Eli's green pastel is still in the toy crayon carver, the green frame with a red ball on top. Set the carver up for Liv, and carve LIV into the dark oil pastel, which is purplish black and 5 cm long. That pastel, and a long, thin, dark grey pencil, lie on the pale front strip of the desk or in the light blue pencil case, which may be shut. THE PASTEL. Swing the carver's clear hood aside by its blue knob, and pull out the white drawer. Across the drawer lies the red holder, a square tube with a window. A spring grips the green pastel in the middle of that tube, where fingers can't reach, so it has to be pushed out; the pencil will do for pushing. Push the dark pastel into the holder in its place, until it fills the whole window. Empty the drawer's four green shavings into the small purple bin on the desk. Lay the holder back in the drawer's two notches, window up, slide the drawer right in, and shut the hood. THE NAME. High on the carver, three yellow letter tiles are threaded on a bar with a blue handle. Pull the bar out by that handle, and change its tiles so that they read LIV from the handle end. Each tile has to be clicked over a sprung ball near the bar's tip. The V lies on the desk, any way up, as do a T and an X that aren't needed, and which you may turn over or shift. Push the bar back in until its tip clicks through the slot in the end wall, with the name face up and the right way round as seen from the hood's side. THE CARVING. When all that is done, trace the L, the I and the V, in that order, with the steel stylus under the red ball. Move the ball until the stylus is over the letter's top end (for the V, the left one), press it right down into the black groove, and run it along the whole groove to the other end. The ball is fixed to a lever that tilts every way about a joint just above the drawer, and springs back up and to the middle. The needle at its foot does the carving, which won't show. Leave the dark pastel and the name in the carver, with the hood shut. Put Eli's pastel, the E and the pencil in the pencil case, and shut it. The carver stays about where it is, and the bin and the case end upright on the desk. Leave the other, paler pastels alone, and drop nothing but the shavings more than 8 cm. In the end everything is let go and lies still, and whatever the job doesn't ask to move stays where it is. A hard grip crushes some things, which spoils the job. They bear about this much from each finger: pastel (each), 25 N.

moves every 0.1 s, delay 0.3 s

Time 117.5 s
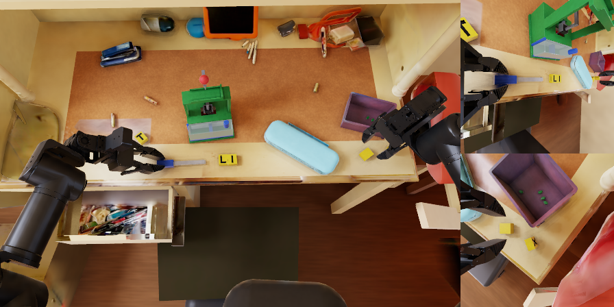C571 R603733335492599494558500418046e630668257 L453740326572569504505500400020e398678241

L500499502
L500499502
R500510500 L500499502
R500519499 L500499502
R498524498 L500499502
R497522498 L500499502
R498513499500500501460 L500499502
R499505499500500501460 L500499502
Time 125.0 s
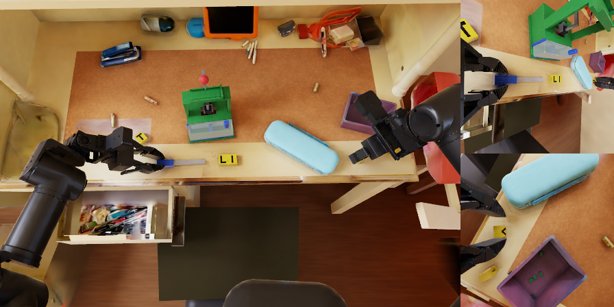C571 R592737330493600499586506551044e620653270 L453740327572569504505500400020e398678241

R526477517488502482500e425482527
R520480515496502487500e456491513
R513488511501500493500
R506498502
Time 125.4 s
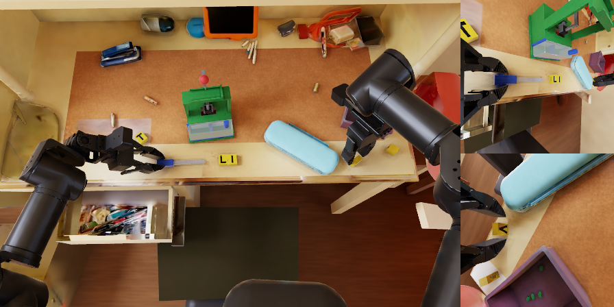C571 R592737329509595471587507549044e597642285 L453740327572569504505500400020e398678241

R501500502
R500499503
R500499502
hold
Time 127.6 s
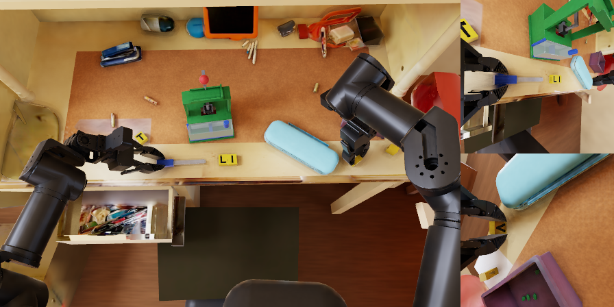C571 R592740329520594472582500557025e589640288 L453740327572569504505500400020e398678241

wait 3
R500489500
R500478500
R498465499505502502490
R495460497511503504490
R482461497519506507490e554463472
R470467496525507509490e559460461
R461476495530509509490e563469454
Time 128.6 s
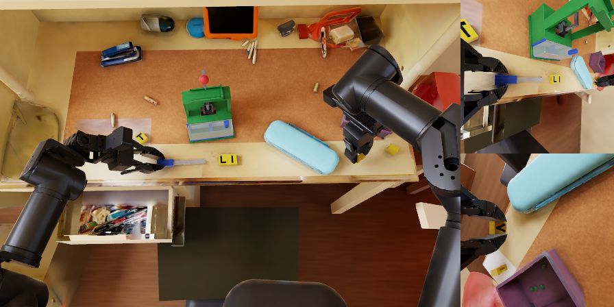C571 R591731328519595476583498556025e595634285 L453740327572569504505500400020e398678241

R453480492532512510490e564485451
R442489487531511511490e554503457
R440497484528508510490e537518471
R439502486525505510490
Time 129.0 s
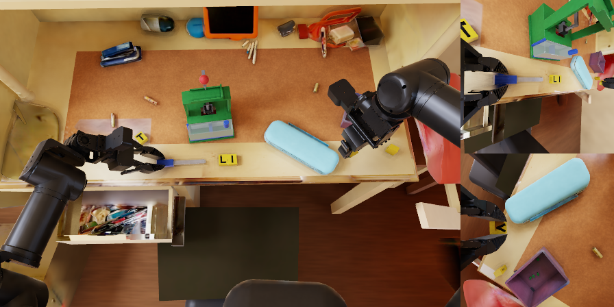C571 R580722330507600507588491547025e613625275 L453740327572569504505500400020e398678241

R440505488524505510490
R442509490524506510490
R442513490524506509490e481552523
R445520493523506509490e468563527
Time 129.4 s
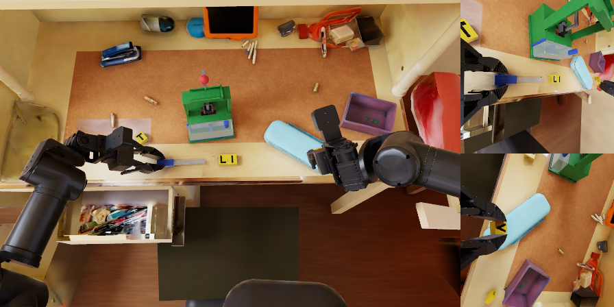C571 R555719328496585552595487527025e626634267 L453740327572569504505500400020e398678241

R447525497523506510490
R453530504523506509490
R458536506523507508490
R472535506516506505490e460565493
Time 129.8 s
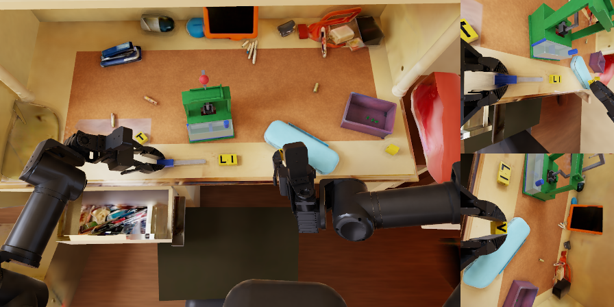C571 R535722328493562578599492515025e618652273 L453740327572569504505500400020e398678241

R483535503509503502490e476551484
R495523504504502501490
R498517501
R500506502500500500518
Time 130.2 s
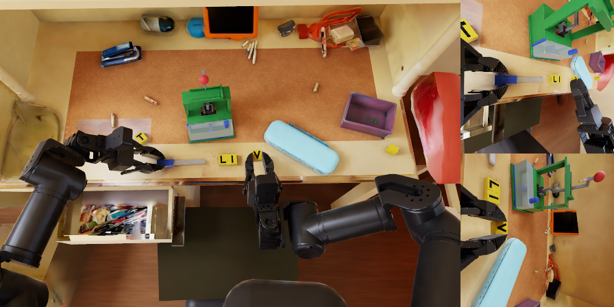C571 R520734331494536593600499507025e600676276 L453740327572569504505500400020e398678241

R499501500500500500518e501505496
R499499500501500500516e501504497
R500501500500500500507
hold
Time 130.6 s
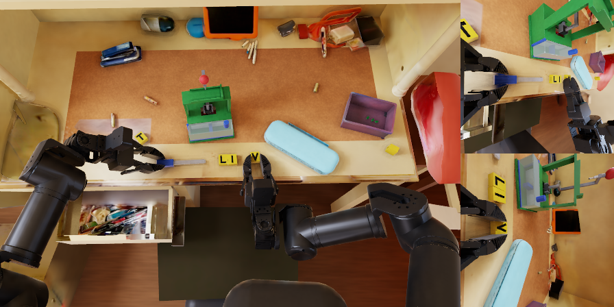C571 R519739331495534594600500505030e597683273 L453740327572569504505500400020e398678241

hold
hold
hold
hold
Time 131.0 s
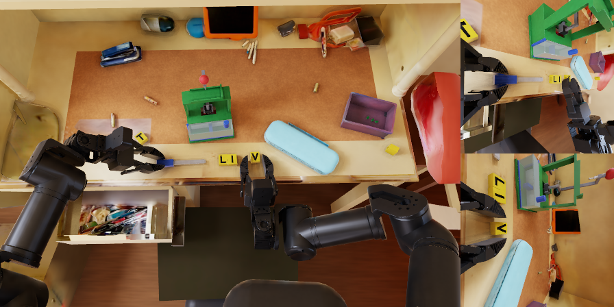C571 R519739331495534594600500505041e597684273 L453740327572569504505500400020e398678241

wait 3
R500489500
R500478500
R501478501499495498507
R501485501496489496507e527484496
R503494501493481493505e539474493
R503497501491475491500
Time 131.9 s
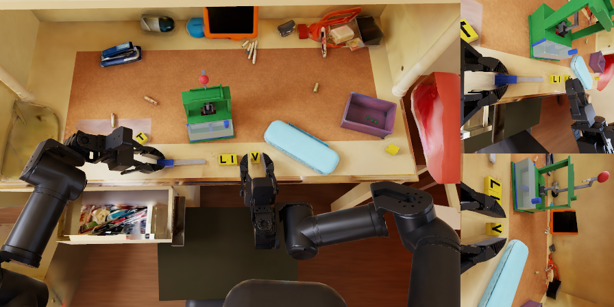C571 R519735331494535594600499507042e600680274 L453740327572569504505500400020e398678241

R505496502491472489500
R505496502491471489500
R505496503490471489500e524460493
R506496504491472488500e516466494
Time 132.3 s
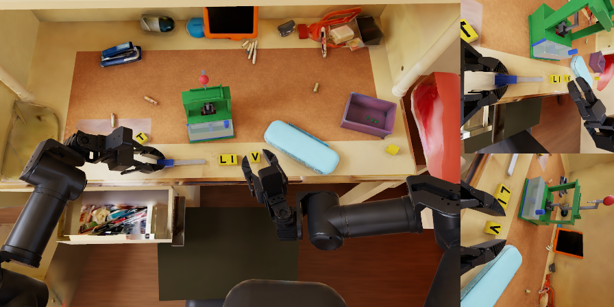C571 R519733331470547583592491538047e613669273 L453740327572569504505500400020e398678241

R506495506492472489500
R506496507491472489500
R508497507491473488500
R506497507492472488500
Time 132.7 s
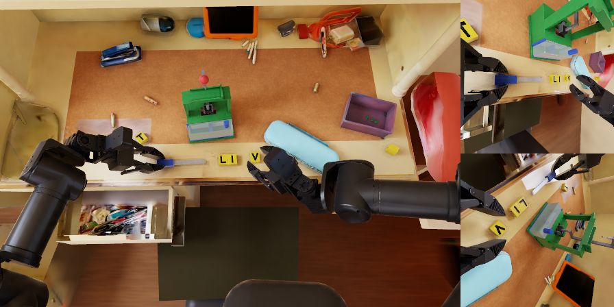C571 R519734329446566552559487579047e620651272 L453740327572569504505500400020e398678241

R506498506491472489500e480487515
R506499506491473489500e476493516
R503499506493479491500
R501499505496484494500
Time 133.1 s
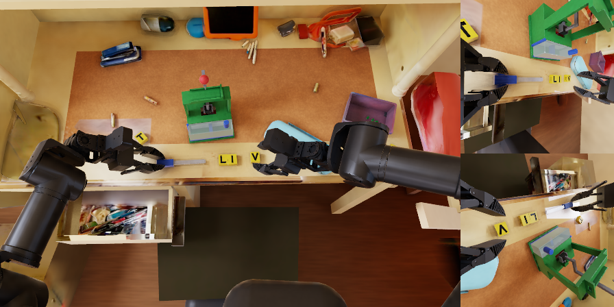C571 R521734330444581516518493598047e615641276 L453740327572569504505500400020e398678241

R502500504498492497500
R501500503
hold
hold
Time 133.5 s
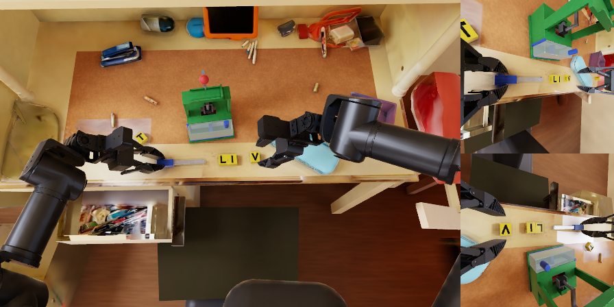C571 R522733331450586498495500600047e608639281 L453740327572569504505500400020e398678241

hold
R495508500
R491516501
R490520500
R492519500
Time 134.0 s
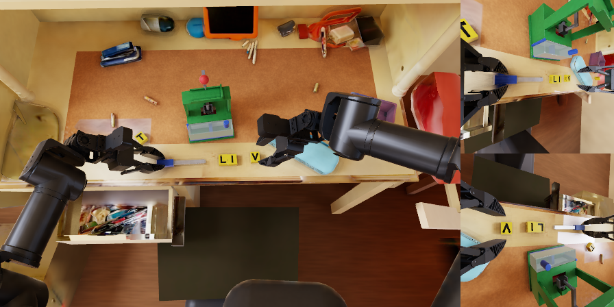C571 R522734331450587497494500600047e607639281 L453740327572569504505500400020e398678241

R496511500500501500460
R499505499500501500460
R500501500500501500461
R500501500500500500472
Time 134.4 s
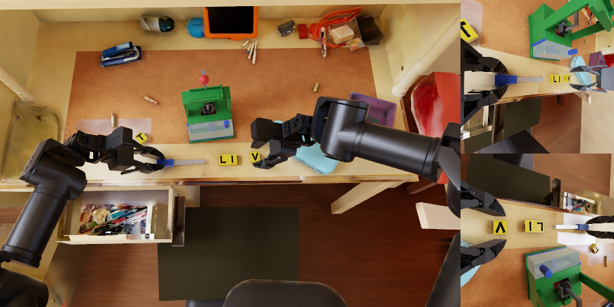C571 R519740331450587497494500600044e604643283 L453740327572569504505500400020e398678241

R500500500500500500472
R500500500500500500472
hold
hold
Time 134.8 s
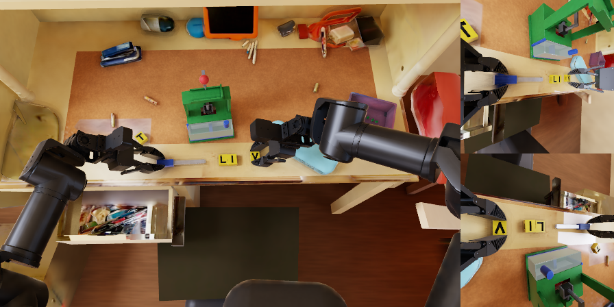C571 R519741331450587497495500600029e603643283 L453740327572569504505500400020e398678241

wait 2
R494498499
R487495498
R480496497
R477497497
R483501498
R490504500
R496504501
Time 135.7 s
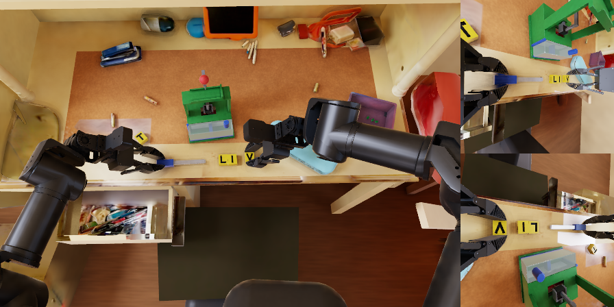C571 R514740330450587497495500600029e601643284 L453740327572569504505500400020e398678241

R498501500
hold
hold
hold
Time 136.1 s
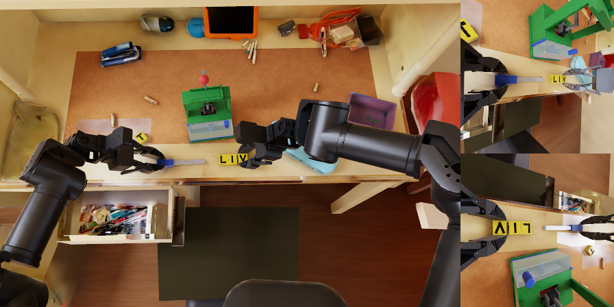C571 R510741330450587497495500600029e598644285 L453740327572569504505500400020e398679241

L510500500
L520501501
L525501501
L522501501
L518501500
L515501500
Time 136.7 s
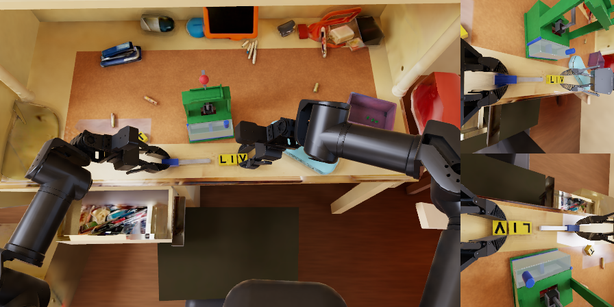C571 R510741330450587497495500600029e598644285 L457740327572569504506500400020e399679241

L513501500
L512501500
L507501500
L503501499
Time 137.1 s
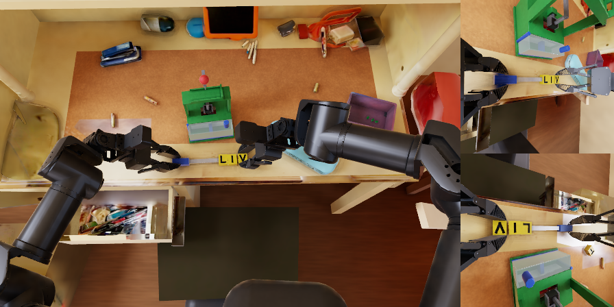C571 R510741330450587497495500600029e598644285 L464740328572569504505500400020e400680243

hold
hold
hold
hold
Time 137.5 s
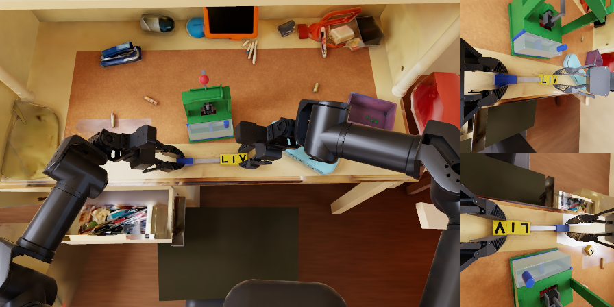C571 R510741330450587497495500600029e598644285 L467740328572569504505500400020e401681243

L503501499
R500499500 L506502499
L510502499
L513502499
L514502499
L513501499
L508501499
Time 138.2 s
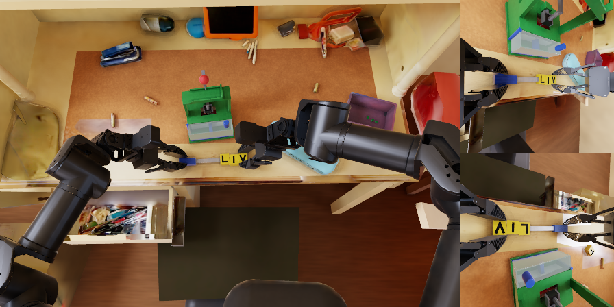C571 R510741330450587497495500600029e598644285 L470740328572569504506501400020e402681244

L504502499
hold
hold
hold
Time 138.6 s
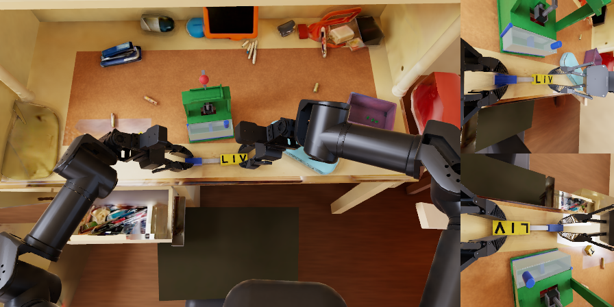C571 R510741330450587497495500600029e598644285 L473740328572569504505500400020e403682244

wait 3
L504501500
L509501500
L512501500
L512500500
L511500500
L510500500
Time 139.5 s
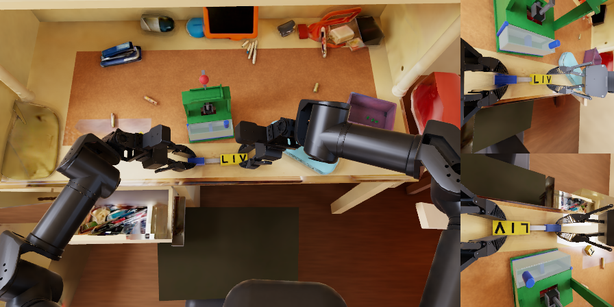C571 R510740330450587497495500600029e598644285 L476740328572569504505500400020e403683245

L506500500
L502500500
hold
hold
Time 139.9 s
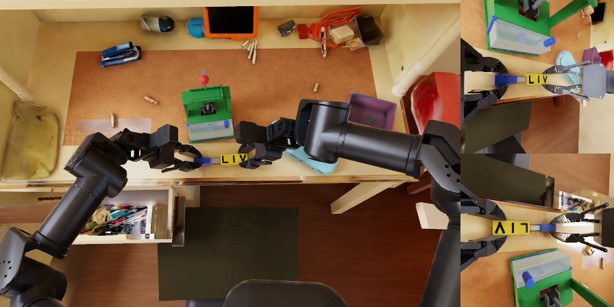C571 R510740330450587497495500600029e598644285 L480740328572569504505500400020e405684246

L507500500
L514500501
L518500501
L517500501
R500500500500500500518 L510500500
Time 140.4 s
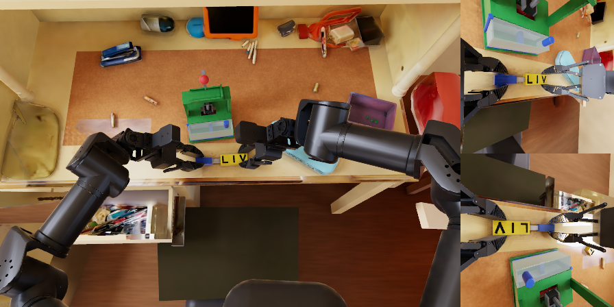C571 R510740330450587497495500600029e598644285 L482740328572569504505500400020e405684247

R500500500500500500518 L503500500
R500500500500500500516
R500501500500500500507
hold
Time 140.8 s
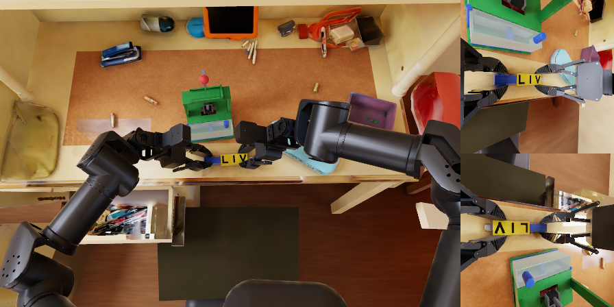C571 R510740330450587497495500600034e598644285 L487740329572569504505500400020e407685248

hold
hold
hold
R508492501
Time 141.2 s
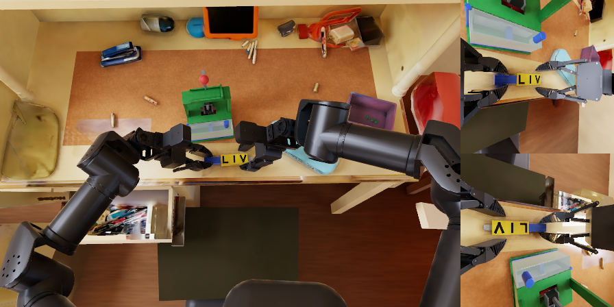C571 R510740330450587497495500600045e598644285 L487740329572569504505500400020e407685248

R515484501
R518480502
R517482500
R511490500
R505496500
R501500498
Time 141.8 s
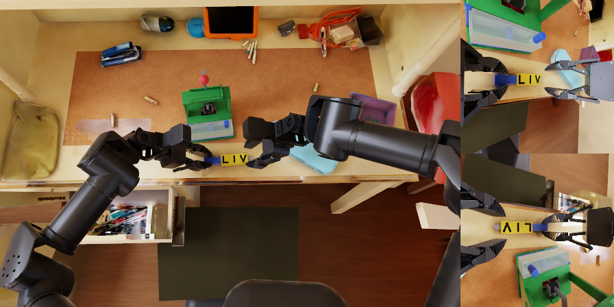C571 R515734330450586497495500600045e602640283 L487740329572569504505500400020e407685248

hold
hold
hold
R496491504502504504500 L499489500
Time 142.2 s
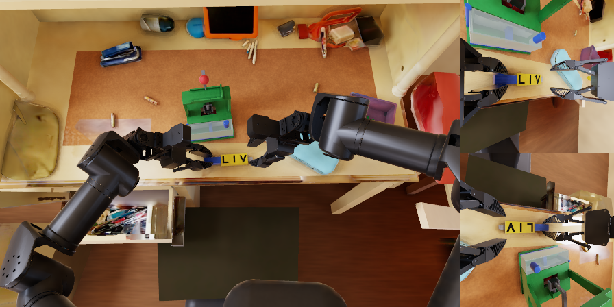C571 R516733330450586497495500600045e605639282 L487740329572569504505500400020e407685248

R491482509503508508500 L499479500
R483465517505514515500 L493468504
R477454521507519519500 L486465506503499499490
R474447524509521522500 L474459513505498500490
R472445523509521523500e519523488 L466454515505498500490
R473446524508521523500e513529491 L463449519506497500490
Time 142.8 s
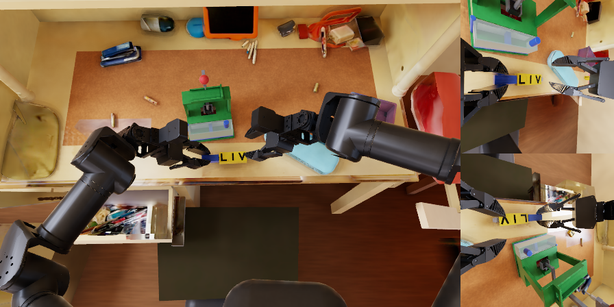C571 R512723336438578511511495599045e609640280 L485732329572570504506500400020e405682248

R472446524508521524500 L462449520506497500490e491486497
R473449525508520523500 L463450523506497500490e496489502
R475455524507519521500 L463451527506496500490
R480467517505514515500 L469460530505497500490
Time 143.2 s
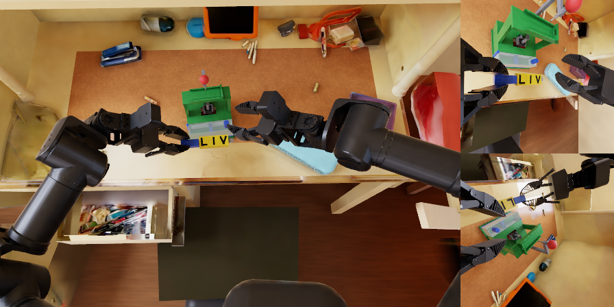C571 R501701347426552542544492589045e616647276 L471715334571570510509506401020e400675247

R485478511503508510500 L474467534505498500490
R493488506501504505500e493513502 L485483533
R497496503e497510500 L492494532
L498502526
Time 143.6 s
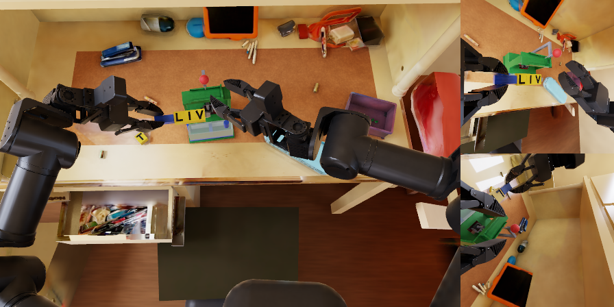C571 R493684356428528563566498575045e612654277 L457698344570569517513512402020e400670250

L498501523
L499499513
L500498505
L500498501
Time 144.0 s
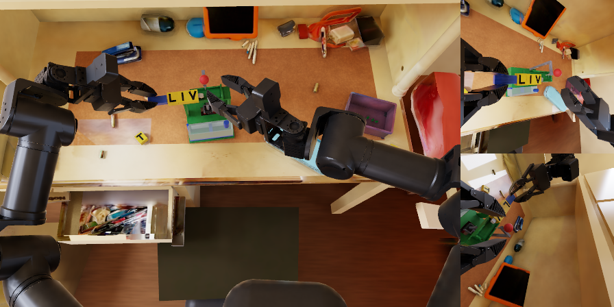C571 R492682357429526565567500574045e611657278 L453697357570569519513514402020e406669259

L501498500
L501498500
L501498500
hold
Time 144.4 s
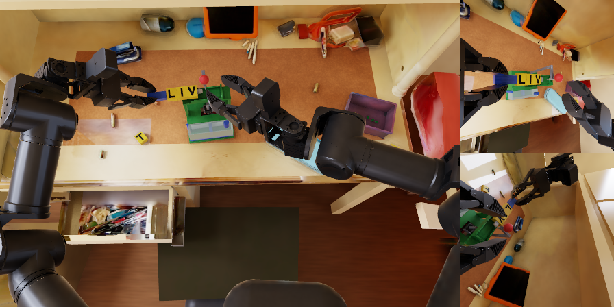C571 R492682357429526565567500574045e611657278 L453697358570569519514513402020e407669261

hold
L499503499
L498507499
L498507497
L499504495
L500503497497500499490
L501505500495500499490
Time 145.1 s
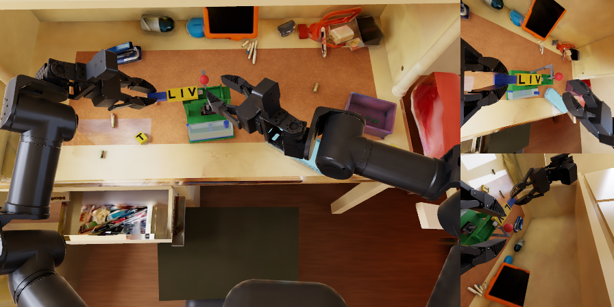C571 R492682357429526565567500574045e611657278 L453698358570569519513514402020e407669261

L502505502492500499490
L502504502490500499490
L502502501494500500490
hold
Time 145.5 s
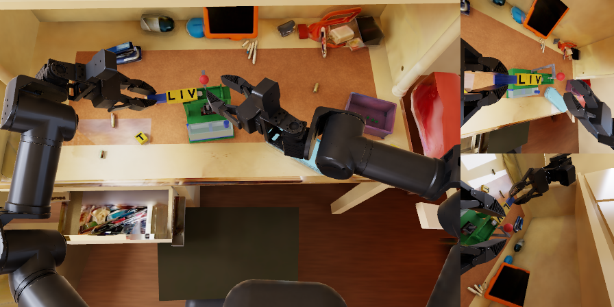C571 R492682357429526565567500574045e611657278 L453699357571569516513510401020e408669262

hold
hold
hold
hold
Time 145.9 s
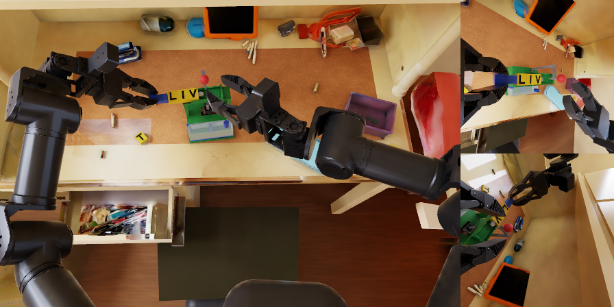C571 R492682357429526565567500574045e611657278 L453700358571569511513503401020e411668265

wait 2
L505501501
L511501502499500500490
L518500503
L522499503499501499490
L524500503
L526501502499501499490
L522501501
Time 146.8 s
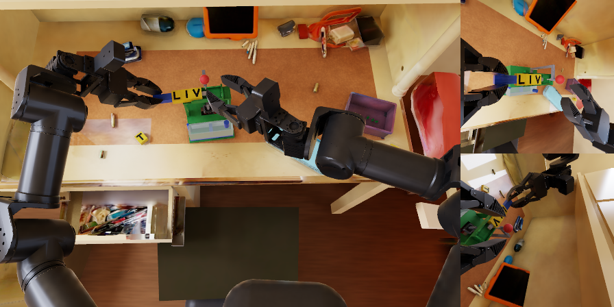C571 R492682357429526565567500574045e611657278 L457700359571570511514501401020e412668266

L520499501
L517499500
L516498500
L512499500
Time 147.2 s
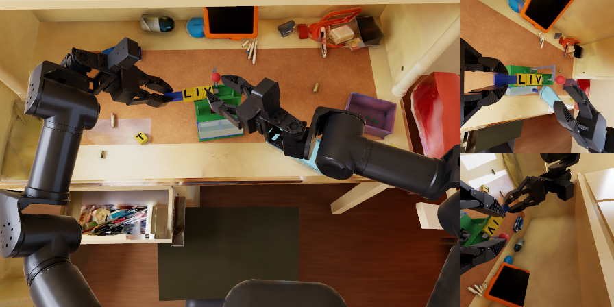C571 R492682357429526565567500574045e611657278 L464700360571570510514500401020e415668268

L509499499
L507499499
L506499499
L506499499
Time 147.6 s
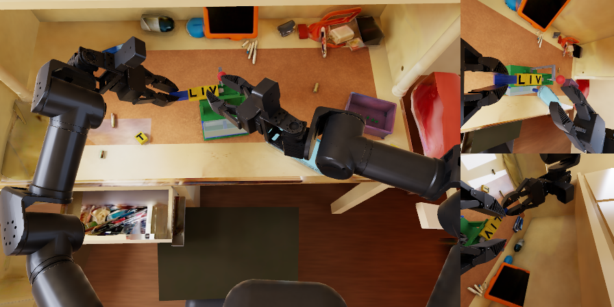C571 R492682357429526565567500574045e611657278 L466700360571570510514500401020e416668269

L506499499
L506499499
L506499499
L502500499
L499501499
L496502499
L494503499499500500490
L499503500
L505502500
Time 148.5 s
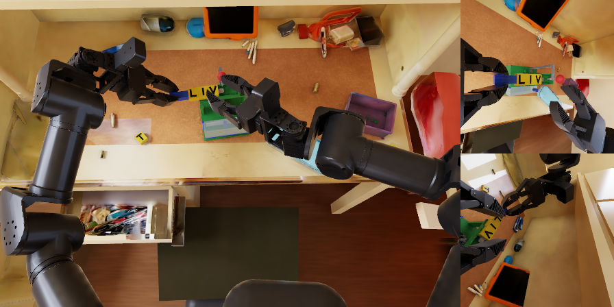C571 R492682357429526565567500574045e611657278 L466700360571569510513501401020e416668269

L508502501
L509502501
L510502501
L513502501
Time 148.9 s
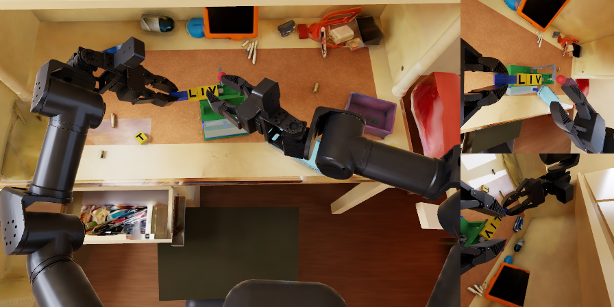C571 R492682357429526565567500574045e611657278 L466700360571569510514500401020e416668269

L511502500
L508502499
L506501499
L506501499
